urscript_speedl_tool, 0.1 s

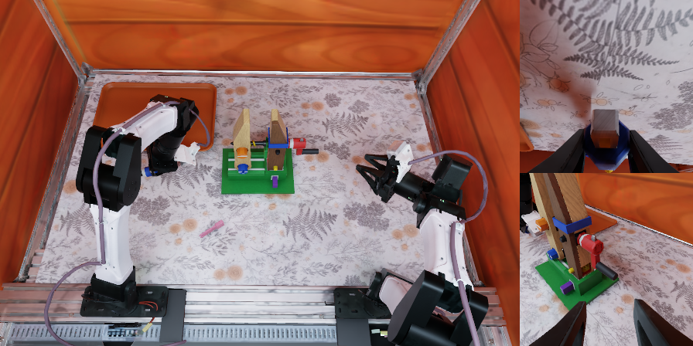R 271 745 432, -73 24 64, 67 2 74, 35. L -270 902 497, -44 89 -10, 24 1 -97, 27. Camera 957, 2 88 48, 100 -3 0

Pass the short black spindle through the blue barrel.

speedl(in_tool([0.000, 0.000, 0.000, 0.00, 0.00, 0.00]), a=5) # right
rq_move(153) # right
speedl(in_tool([-0.058, -0.013, -0.144, -0.07, 0.29, -0.64]), a=5) # left
rq_move(255) # left
